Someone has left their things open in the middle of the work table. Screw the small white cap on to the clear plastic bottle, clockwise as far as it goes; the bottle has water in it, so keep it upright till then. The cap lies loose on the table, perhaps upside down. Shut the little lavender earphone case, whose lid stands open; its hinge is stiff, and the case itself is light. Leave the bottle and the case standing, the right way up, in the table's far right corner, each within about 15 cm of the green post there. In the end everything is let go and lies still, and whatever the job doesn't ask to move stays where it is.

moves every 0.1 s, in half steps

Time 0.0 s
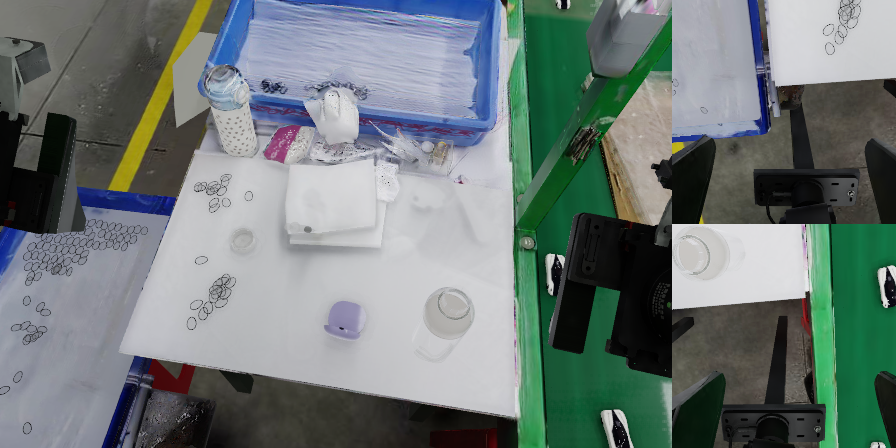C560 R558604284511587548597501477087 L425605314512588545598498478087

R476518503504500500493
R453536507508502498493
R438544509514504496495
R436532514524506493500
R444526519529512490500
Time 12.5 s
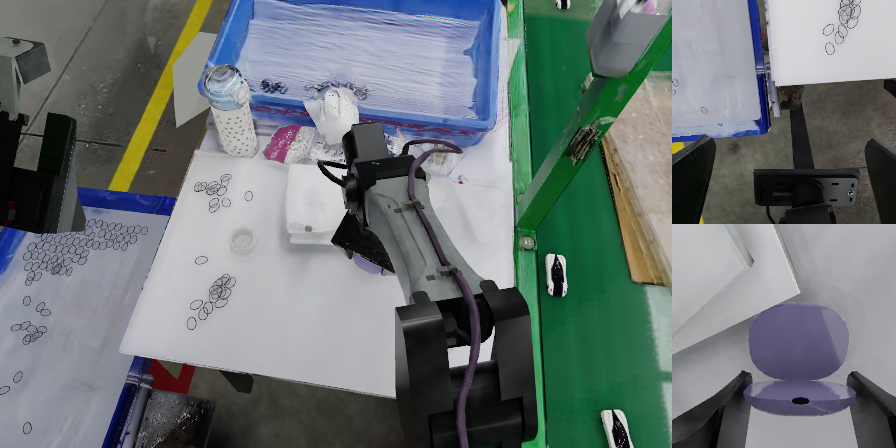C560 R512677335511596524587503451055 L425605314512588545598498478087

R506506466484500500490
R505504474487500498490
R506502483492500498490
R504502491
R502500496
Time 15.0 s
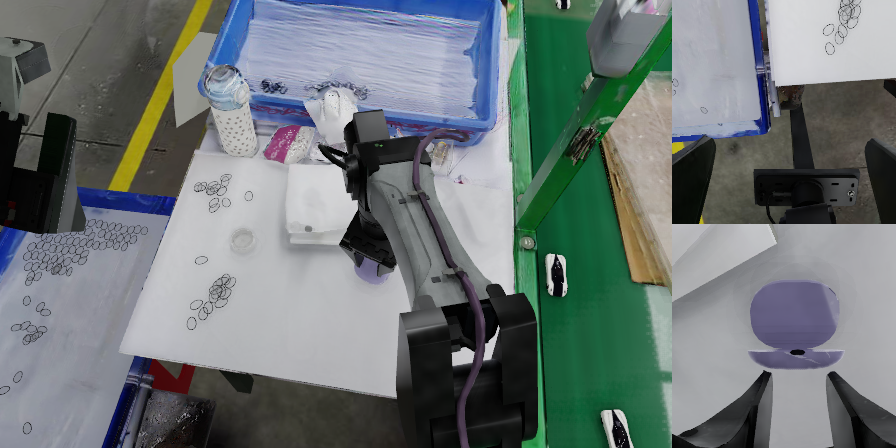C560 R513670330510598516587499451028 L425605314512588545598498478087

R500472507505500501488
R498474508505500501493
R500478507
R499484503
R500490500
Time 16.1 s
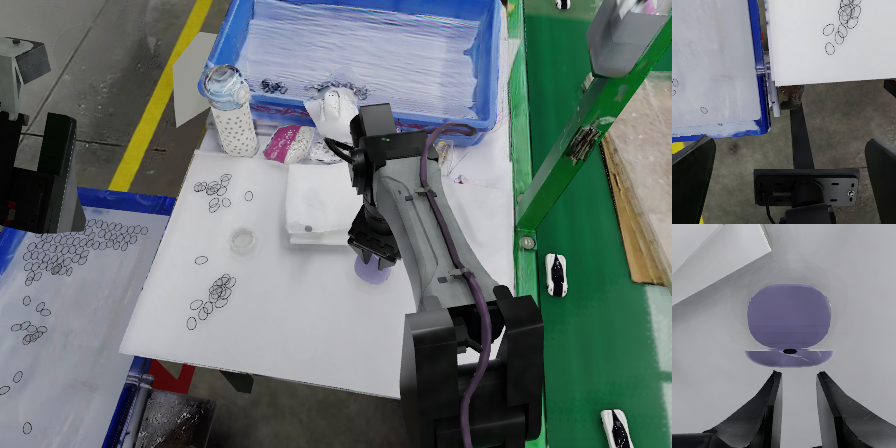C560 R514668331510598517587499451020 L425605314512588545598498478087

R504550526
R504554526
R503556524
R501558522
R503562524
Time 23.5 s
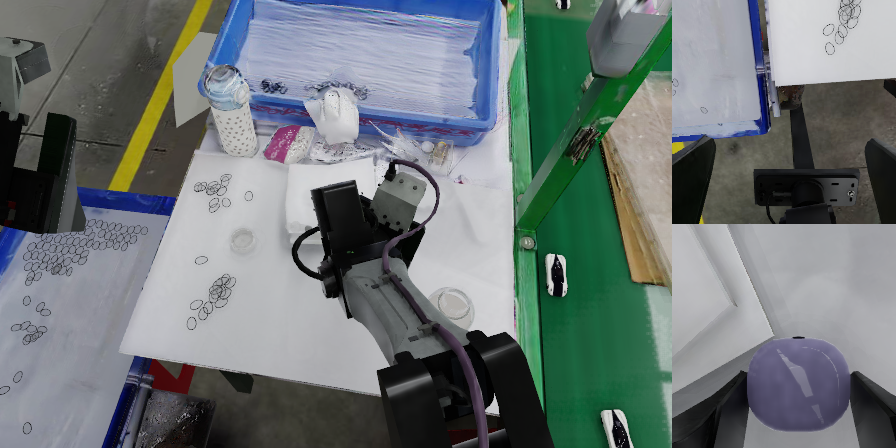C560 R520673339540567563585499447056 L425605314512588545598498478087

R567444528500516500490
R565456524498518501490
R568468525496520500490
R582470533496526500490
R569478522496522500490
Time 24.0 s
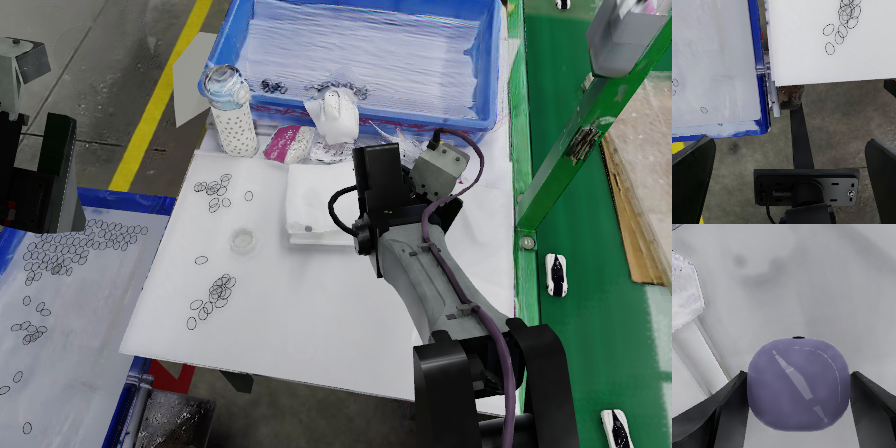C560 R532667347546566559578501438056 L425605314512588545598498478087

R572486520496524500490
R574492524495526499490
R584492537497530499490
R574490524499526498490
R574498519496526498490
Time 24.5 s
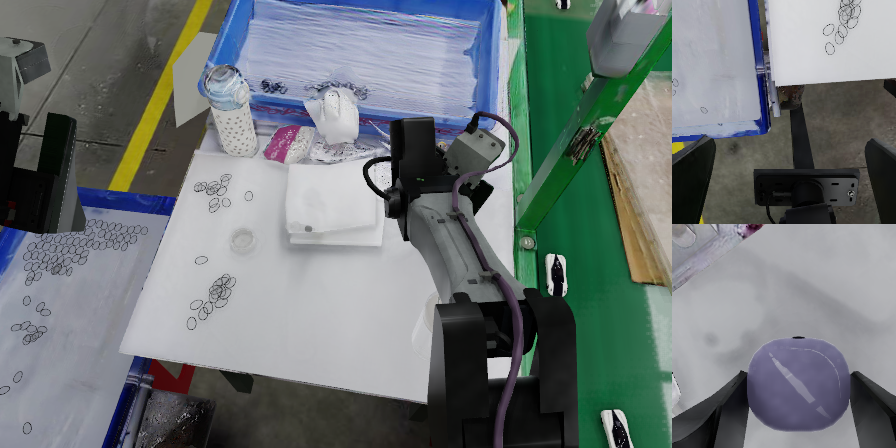C560 R543668354552567553570501429056 L425605314512588545598498478087

R571506526496524498490
R572512536499524498490
R569510522498520497490
R556514509496518498490
R541512504498514497490
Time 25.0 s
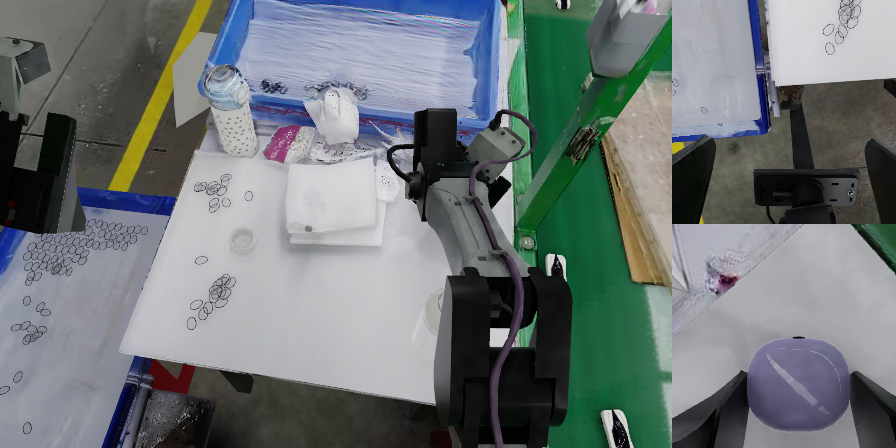C560 R553674360557568546563500422056 L425605314512588545598498478087

R532512507501512497490
R530512503501510497490
R532506507502510496490
R532496511505510497490
R532490516508510498490
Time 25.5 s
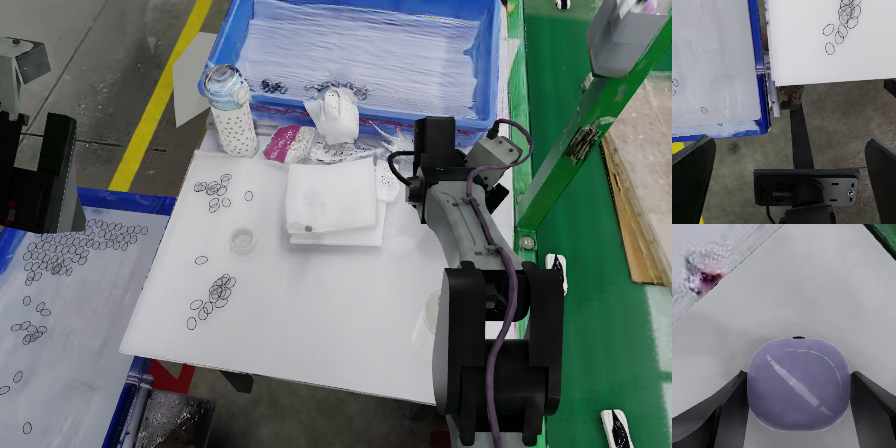C560 R554680360558569543562497422056 L425605314512588545598498478087

R532496516508510498490
R533500513505510497490
R532504511505510497490
R530504508503510498490
R528504504502508499490
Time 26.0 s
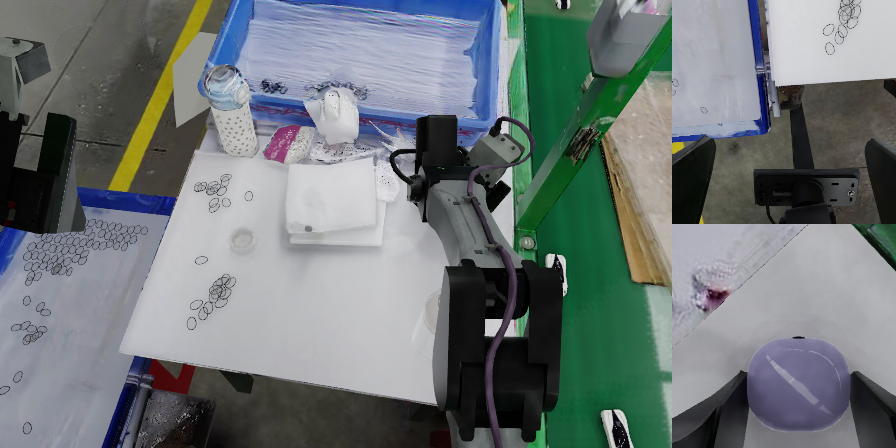C560 R555680362559568544561499421056 L425605314512588545598498478087

R526504501502508499490
R525504499502508499490
R525504499500508500490
R525504499500508500490
R522504499500508500490
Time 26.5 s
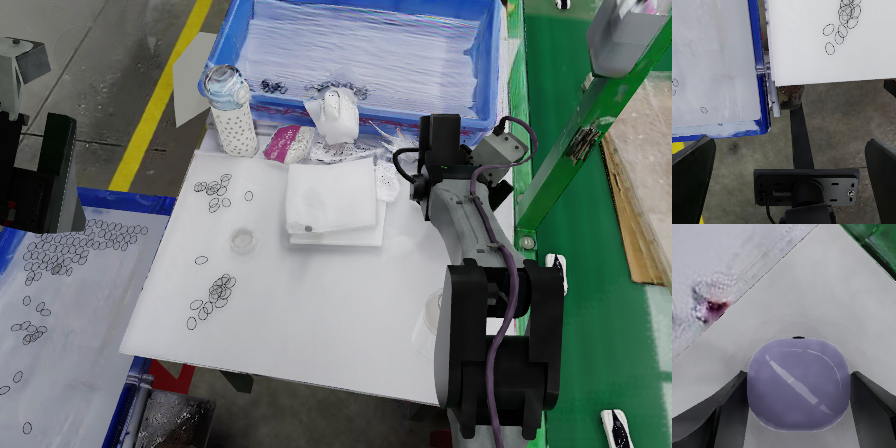C560 R557680363560567544559500420057 L425605314512588545598498478087

R515504494
R508504493
R500504493
R500504493
R500504493
R500504493
R499504494
R499504494
R499504494
R500504496
R498502497
R498502497
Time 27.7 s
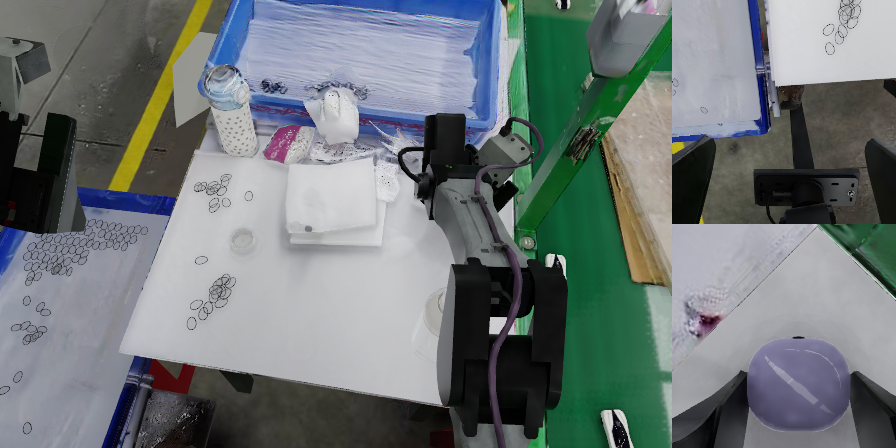C560 R558680363561567543558501418057 L425605314512588545598498478087

hold
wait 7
R499502498497498499521
R499502498497498499521
R499502498500498500519
R497502502
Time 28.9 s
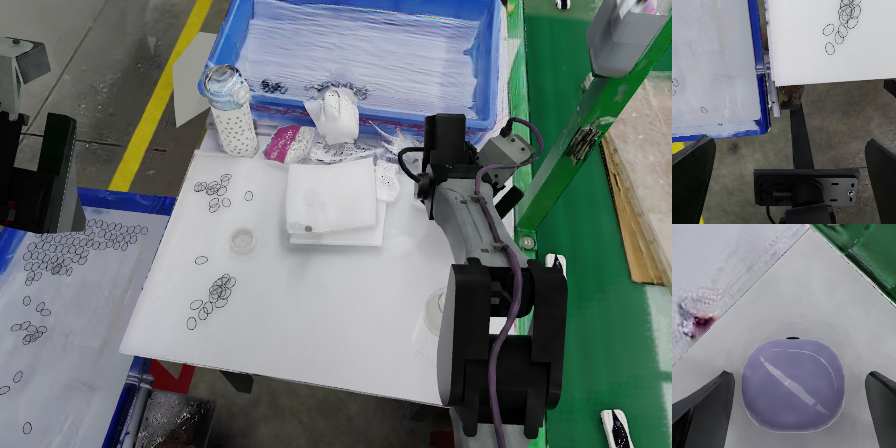C560 R559680362562566542557499418076 L425605314512588545598498478087

R495502503
R497502502
R496504500
R474470480
R456434461
R436426450
R420420450
R411414459509500499500
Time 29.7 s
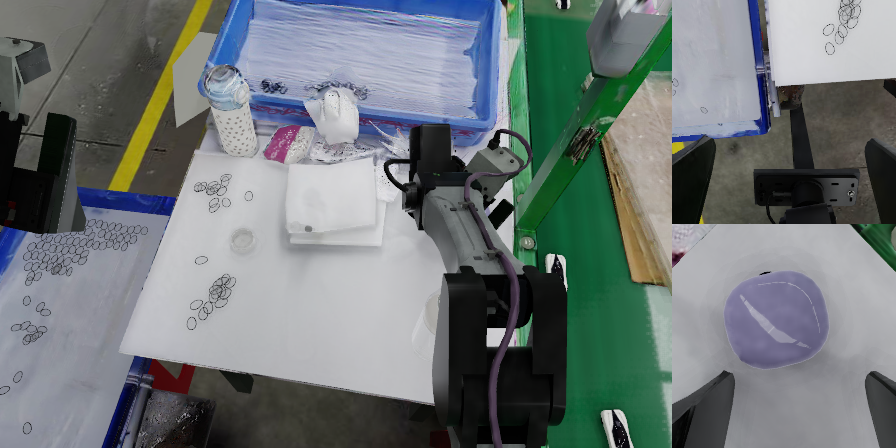C560 R551679352560570538559493419076 L425605314512588545598498478087

R434416478513502499500
R443410482520506498490
R445406481522508499490
R435404473522508499494
R444406487524506497500
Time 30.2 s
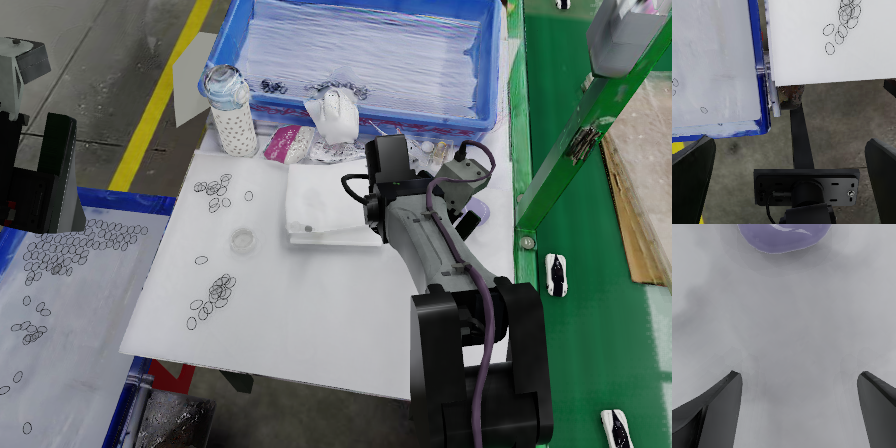C560 R540677345559572537560492420067 L425605314512588545598498478087

R442408483524506497500
R443410478522506499500
R434408467521504500500
R446410479521504500500
R446408476521500500500
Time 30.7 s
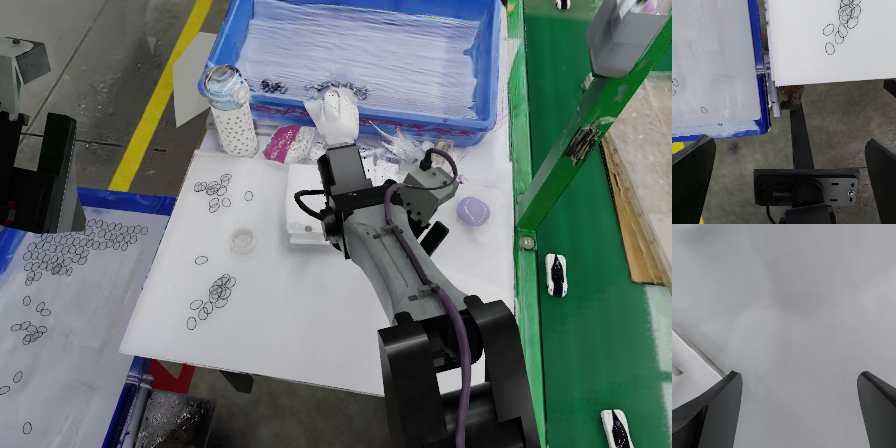C560 R526671337558571539562492422067 L425605314512588545598498478087

R451408471521500500500
R442406460519496501500
R450410474519496501500
R447412473520492502500
R446418467518490503500
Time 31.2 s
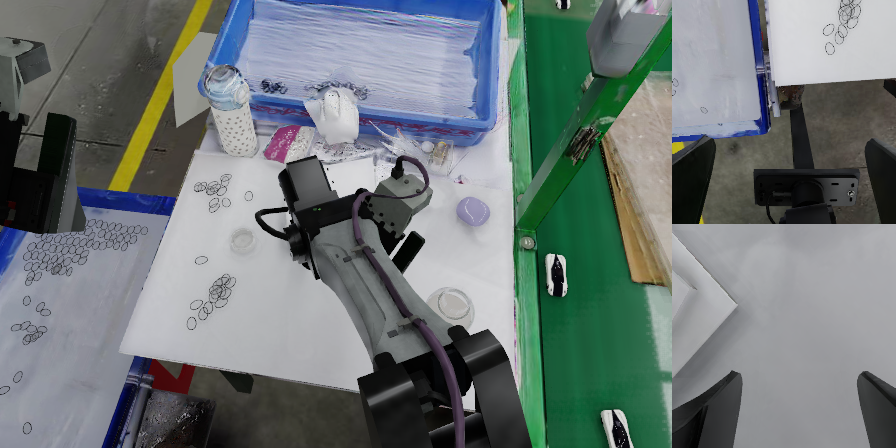C560 R516666329556571543566493426067 L425605314512588545598498478087

R437420456515486503500
R446422471516490504500
R440430477517486506500
R436442475516482507500
R422448467512476509500
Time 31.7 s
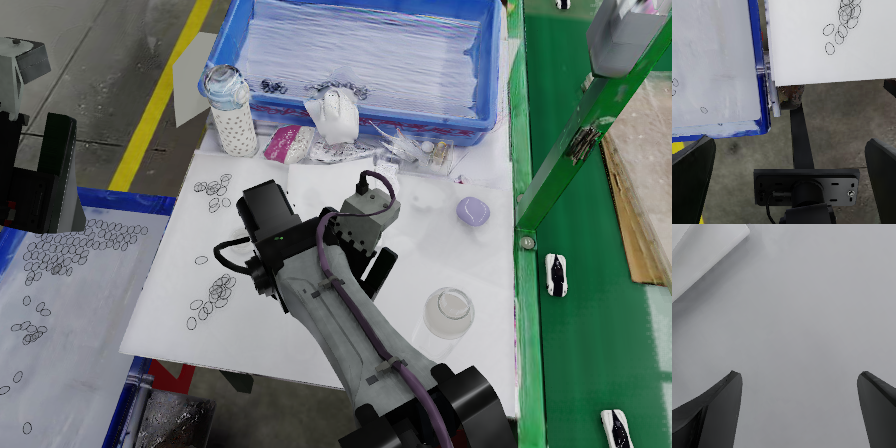C560 R505663320551572548575491434067 L425605314512588545598498478087

R432446479515480510500
R425444498516482511500
R416448510514482512500
R398450516513478514500
R411452518513482514500
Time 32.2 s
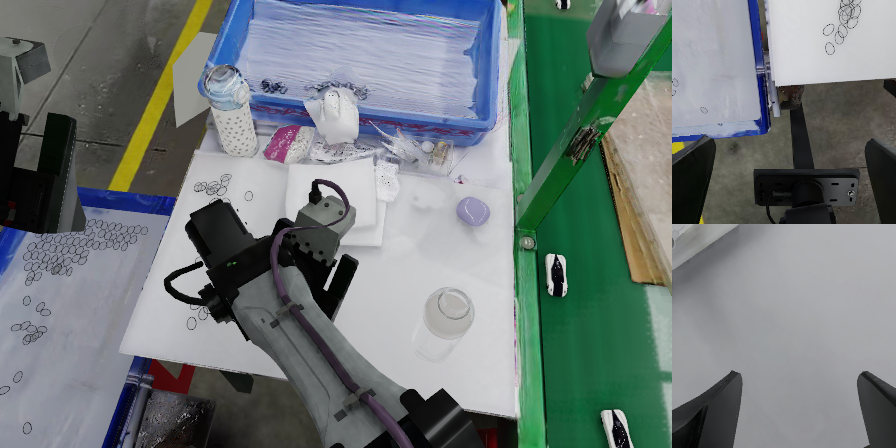C560 R492660318542572555583495444067 L425605314512588545598498478087

R416468526508484509500
R418480534506488506500
R404480545506486506500
R420476533506488506500
R423480531504486507500
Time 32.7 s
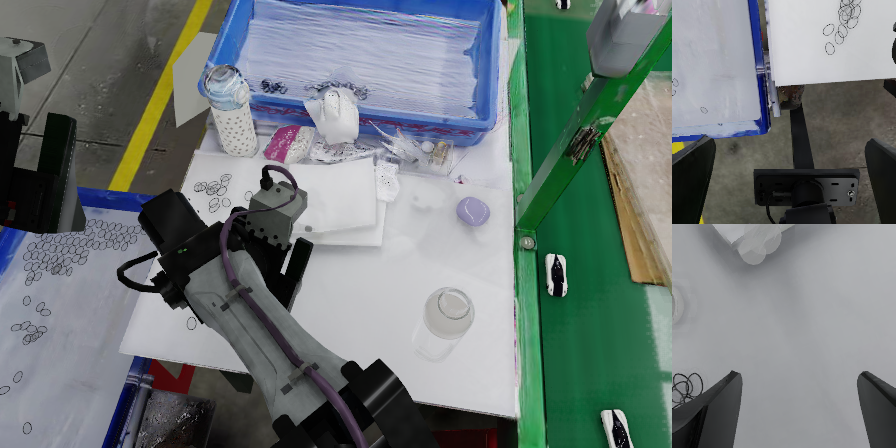C560 R478662323537573558586496450067 L425605314512588545598498478087

R422484534504482507500
R409490542504480507500
R423488531504482507500
R428490540504482507500
R436490554504482507500
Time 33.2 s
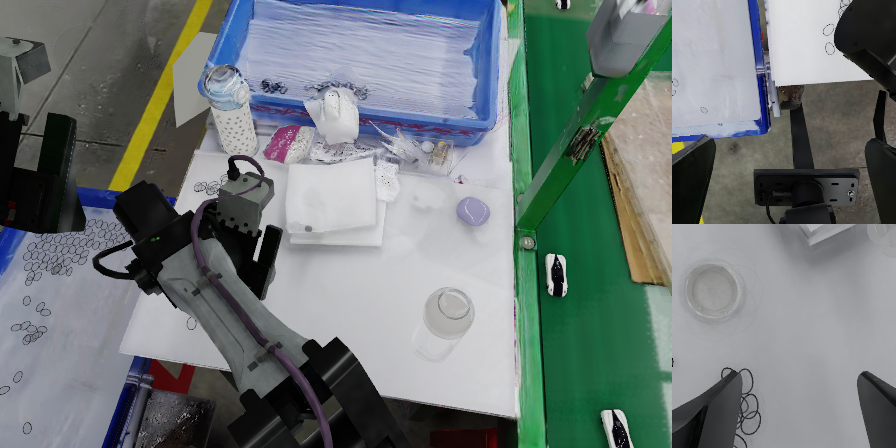C560 R467666330531574559591496458067 L425605314512588545598498478087

R432492570505482509500
R449490555504486507500
R468488549503490505500
R485480546503494505500
R491476552506496506500
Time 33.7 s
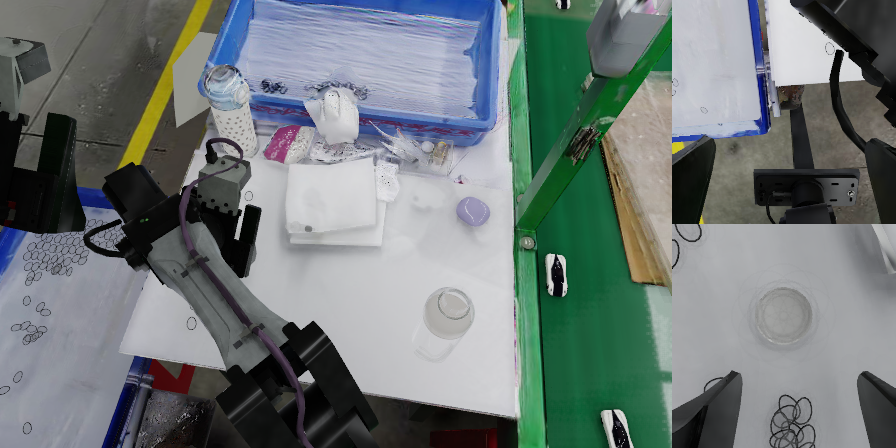C560 R459670338526575561593497464067 L425605314512588545598498478087

R498478548506496506500
R498478540505498504500
R492476535505496504500
R489474532506498506500
R491474528506498506500
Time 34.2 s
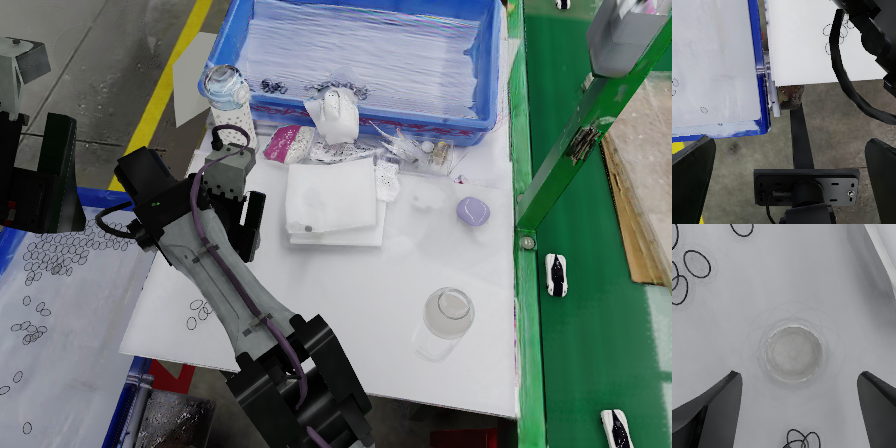C560 R460671345525575561594497465067 L425605314512588545598498478087

R493476527506498506500
R496476528506498506500
R495476524505498504500
R493472520507498505500
R494472513507498505500
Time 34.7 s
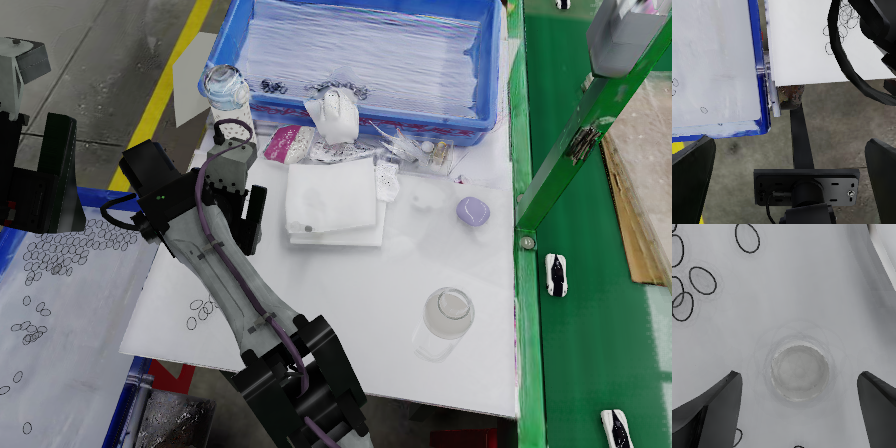C560 R460673347525576560594496465067 L425605314512588545598498478087

R494470510507500505500
R493466511507500505500
R490456515510500508500
R490462515509500507500
R495480507505500504500
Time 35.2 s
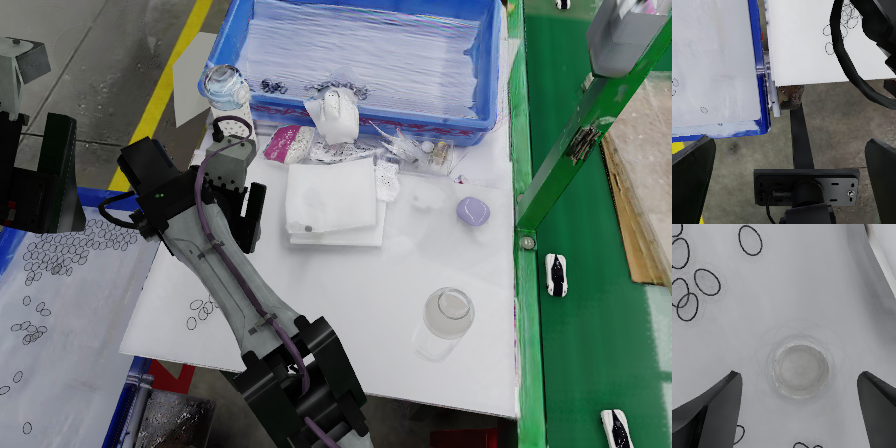C560 R460670348524575562594498465067 L425605314512588545598498478087

R497484506
hold
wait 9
R501514497500500500494
R501530495500500500494
R502538492501500502495
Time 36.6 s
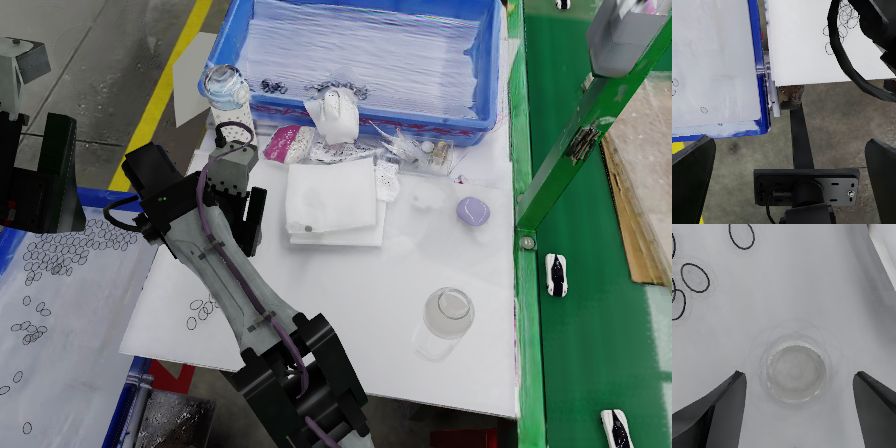C560 R461676346526576559594494466062 L425605314512588545598498478087

R496508500507500505500
R486480513513500511500
R482468517516500511500
R485476514515500510500
R486482513511500507500
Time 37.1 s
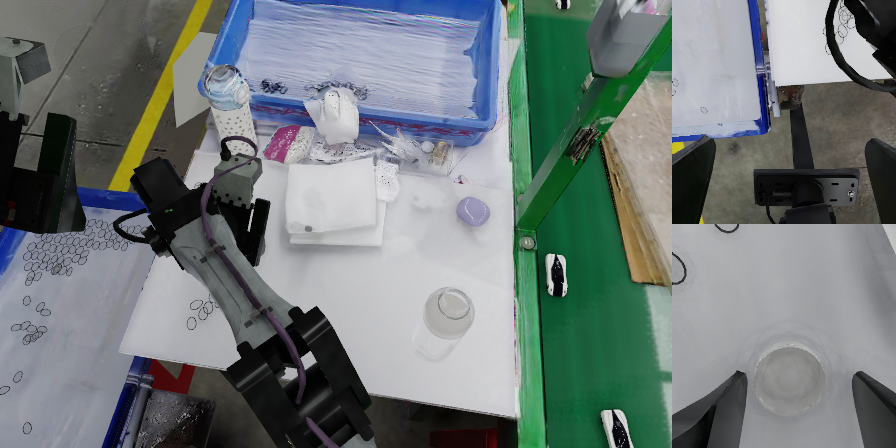C560 R462680346526576559594495466061 L425605314512588545598498478087

R489488509510500506500
R491492505507500505500
R493498504507500505500
R494496501506500503500
R496496500
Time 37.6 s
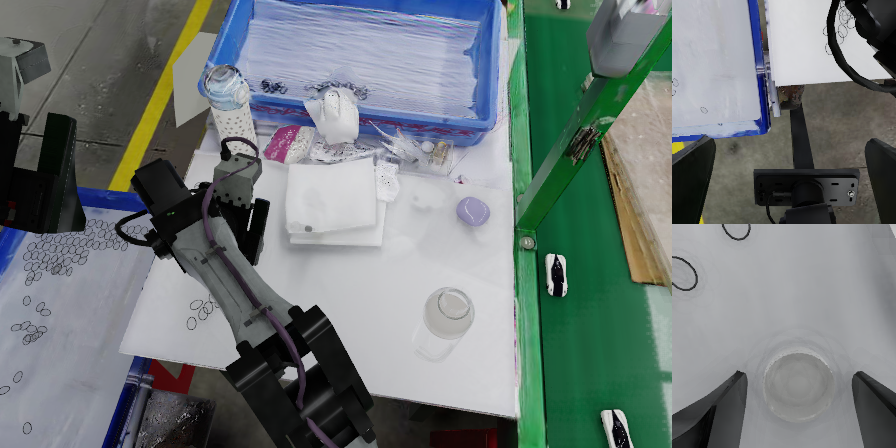C560 R461680347524575562594498465061 L425605314512588545598498478087

R497496499
R498496497
R498496497
R498496497
R498496497
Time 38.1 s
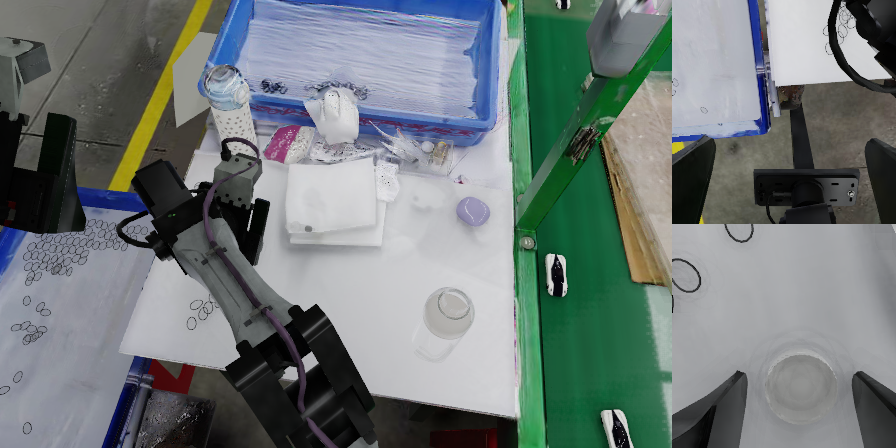C560 R460680347524575562594499465061 L425605314512588545598498478087

R501496497
R501496497
R502496499
R502496499
R503496501
R503496501
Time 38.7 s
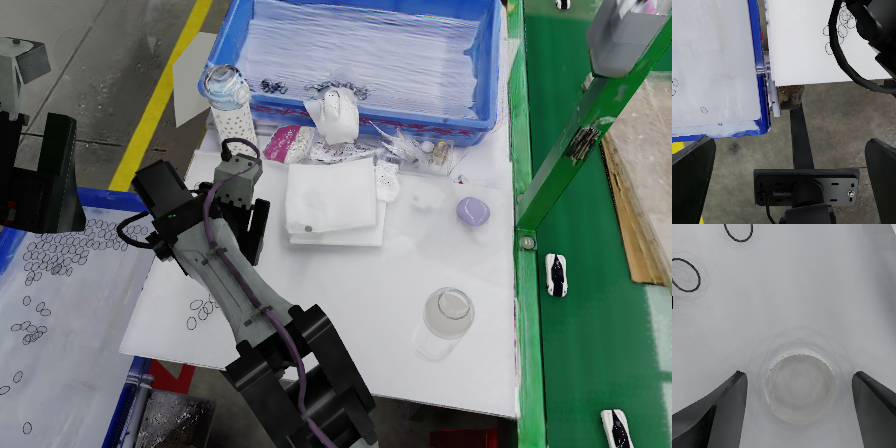C560 R460680347523575562594499465061 L425605314512588545598498478087

R503496501499500498460
R502496499499500498460
R502496499499500498460
R500496500500500500464
R501494502500500500463
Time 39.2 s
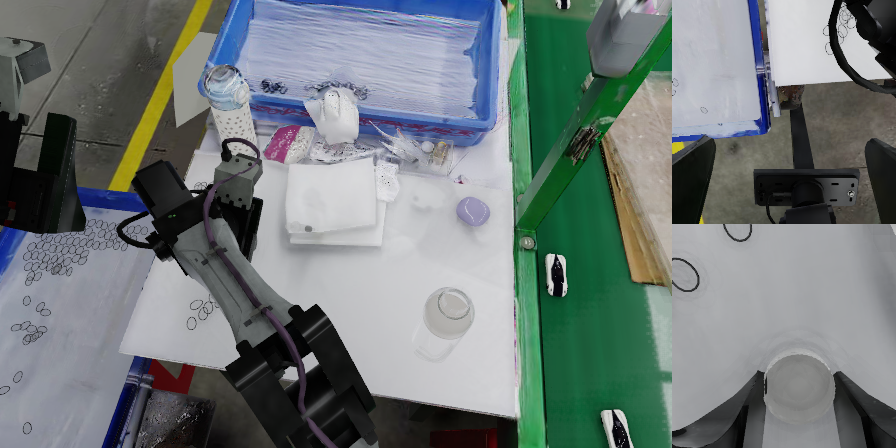C560 R461680347524575562594499465038 L425605314512588545598498478087

R499496503500500500463
R498466501502500503490 L513502499504506495477
R497438499501500506490 L524504497510514489477
R498416497502498508490 L536506495514520485485
R495416496503498510490 L534494499517518485500
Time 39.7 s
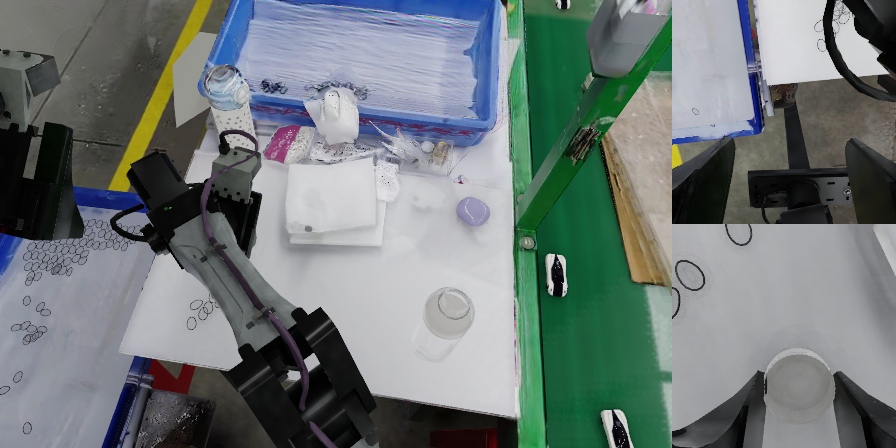C560 R461674347524575562594499465038 L426608312516588544597495475064

R492410486505494525490 L545488501524524481500
R489410477503492537490 L556490504529532478500
R489436477502490536490 L550494503524530481500
R484432489507490547490 L558488503528534477500
R482438490509488555490 L564488506531536475500
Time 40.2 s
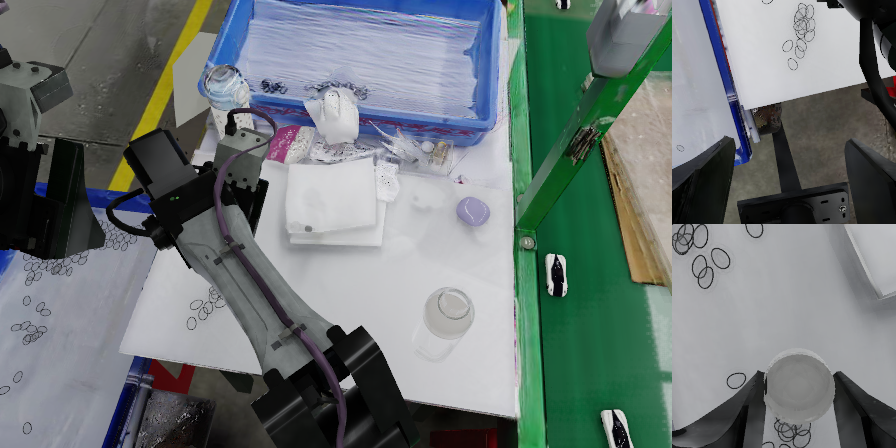C560 R463658341511577563594512469038 L433609311531581549592487463064

R491440480509486562490 L574494503534542471500
R492426482513486569490 L578488503537544469500
R489416485516486572490 L579484505541546467500
R488414484518484575490 L580482506541546467500
R491420480517482573490 L582480505541546467500
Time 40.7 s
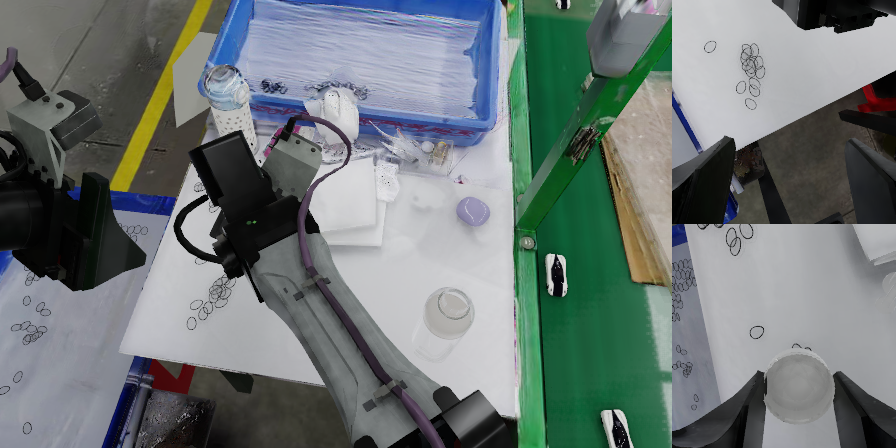C560 R470647332485574565587541473038 L445613309554567550579479443064

R497426476516482574490 L583478503541546467500
R501424474517480573490 L582478501543546466500
R504422472517480573490 L581476499543546466500
R506420466520478574490 L579474500544546465500
R508418465520478574490 L580472497544546465500
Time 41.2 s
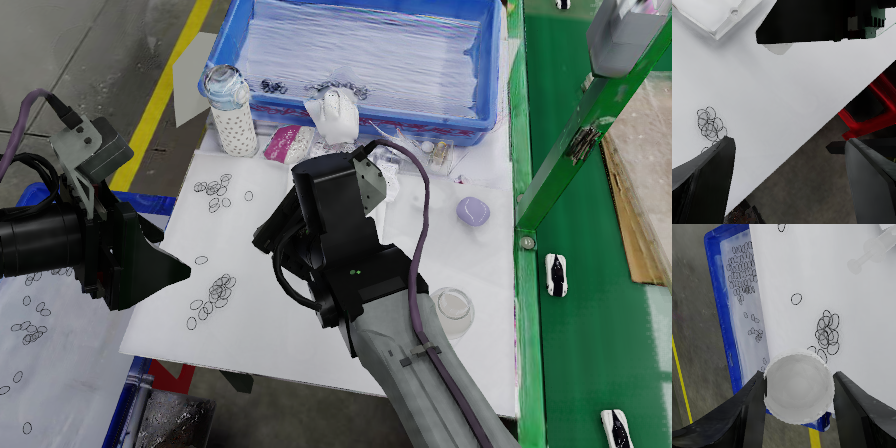C560 R479639325459562567568570477038 L457616309575548545560476424064

R510416462520476574490 L579470496544546465500
R513414460522474573490 L577468492544546465500
R513410455524472572490 L576466490543544463500
R516410451523472570490 L575466489541544462500
R501422462521474552490 L554462489534534471500
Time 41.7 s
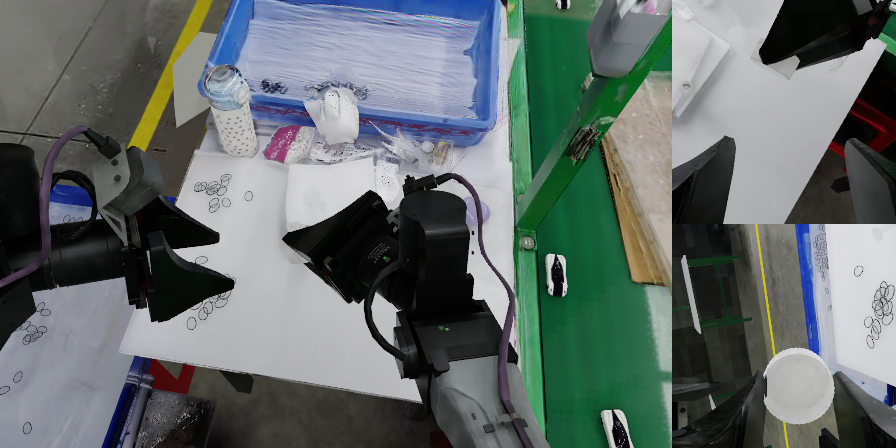C560 R487631319440541569541589482038 L469618308590529533539481410064

R498424462521474548490 L549460490532530472500
R497430460520474546490 L545466490531528475500
R507438457519476544490 L546480487525530476500
R503446466517480534490 L533480490519524482500
R499446466517480529490 L528480493519520484500
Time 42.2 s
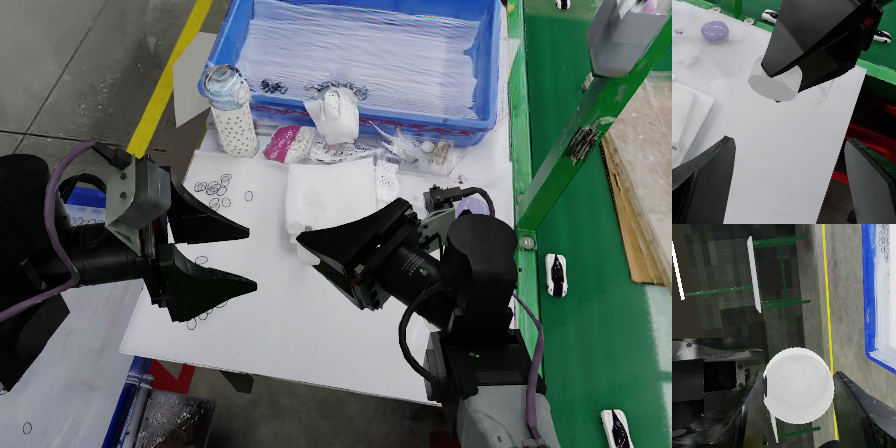C560 R491623315429521567518598488038 L476616307597512522523490403064

R499448466518480527490 L526482489517518485500
R501456467517482525490 L527490487515518486500
R501462467515484521490 L523494489512518488500
R500464468514484520490 L520492491512516488500
R501464467514484520490 L520490491510516489500
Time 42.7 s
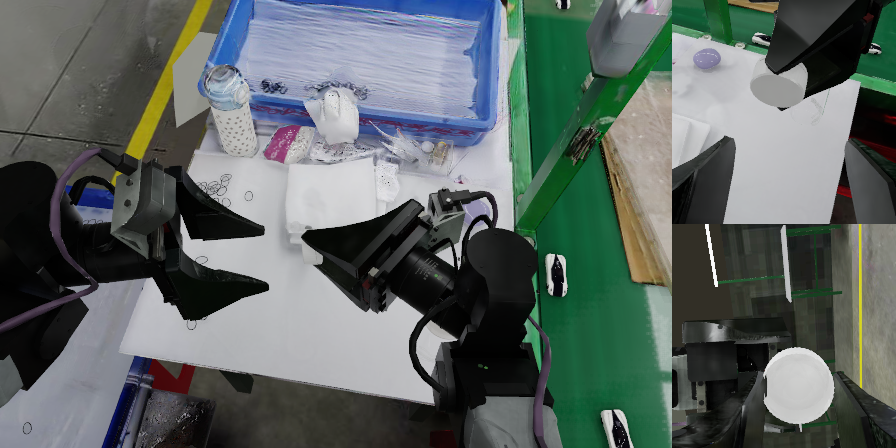C560 R492618313426512566508599491038 L480615307599505516517495402064

R502466468515484517490 L519494489510514489500
R501472469514484515490 L518494487509514492500
R497478472513486511490 L512496488508510493500
R495484473511486507490 L508494490507508496500
R495488475510488506490 L507498491503506498500
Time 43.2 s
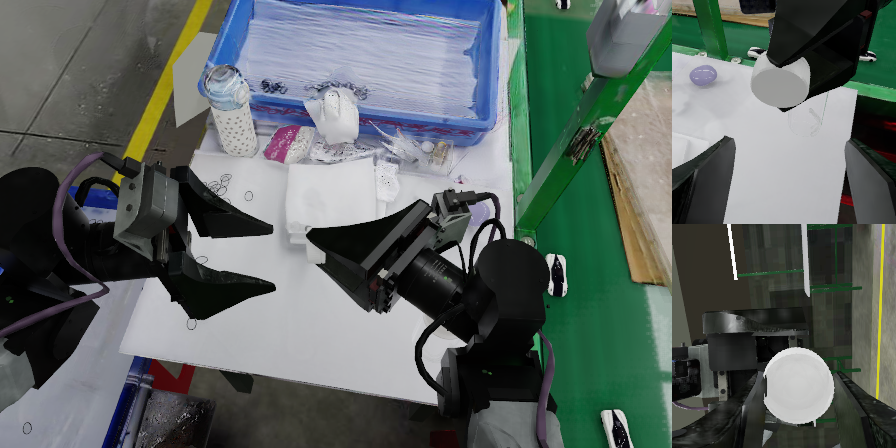C560 R493615311424505565501600493038 L482614306599501512512498401064

R496490477509488504490 L504500491502506499500
R496492477509488504490 L505502493502506499500
R496494477508488502490 L503502494
R496492481510490501490 L504502495
R497490488510494501490 L502502496
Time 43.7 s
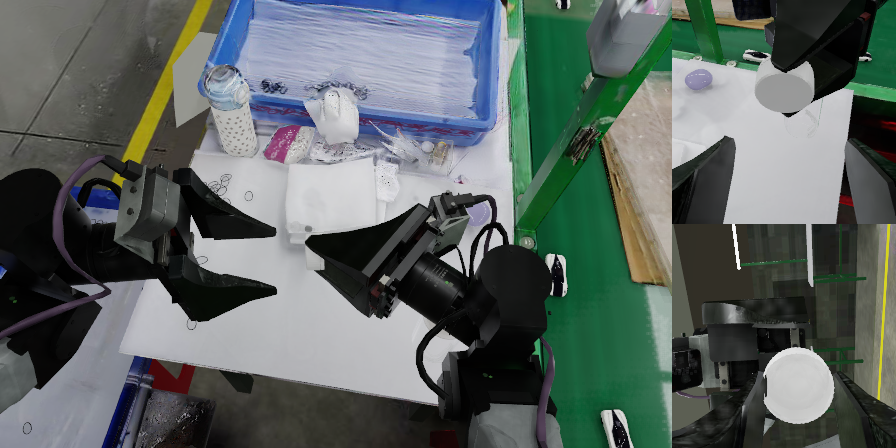C560 R493614309422503562499600495038 L482614305600500510510499400064

R498492492507496500490
R501494497
hold
hold
hold
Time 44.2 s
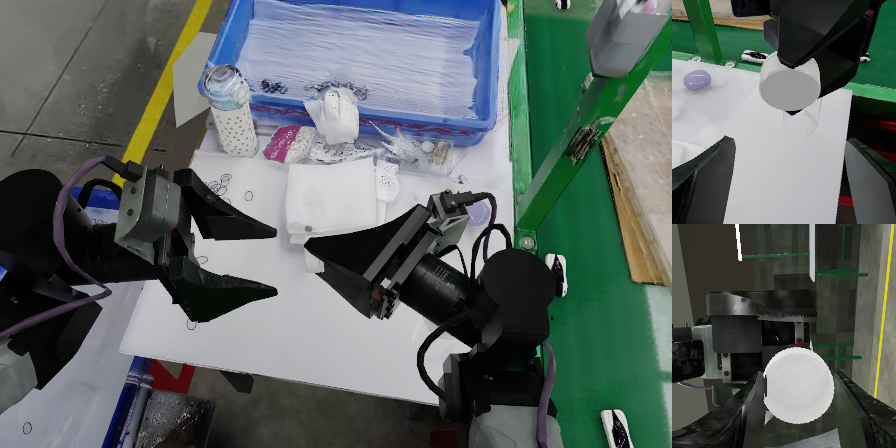C560 R493614308421501561499600498038 L483614305600500509509499400064

hold
L517498502500500500494
L532496502500500500494
L539492507
L525486515502494499500
L520478523505490497500
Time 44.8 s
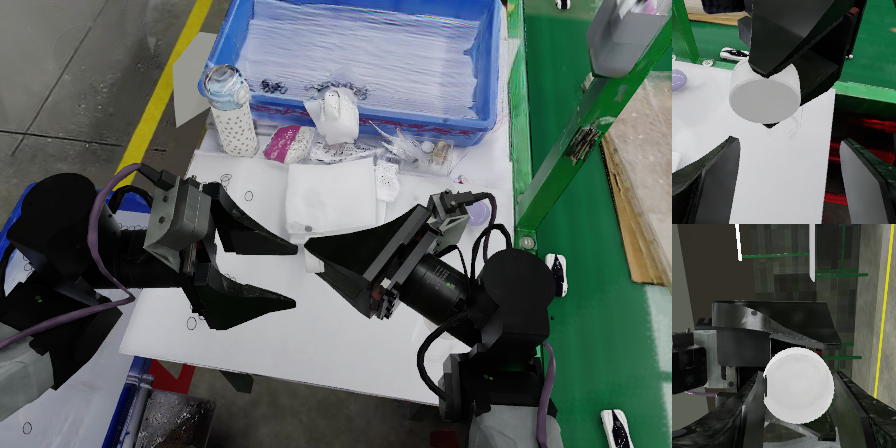C560 R493614308421501561499600498038 L488617303600502504504495400058

L520472526507488496500
L523468524510490497500
L521466527510490497500
L519464528510490497500
L520468526510490497500
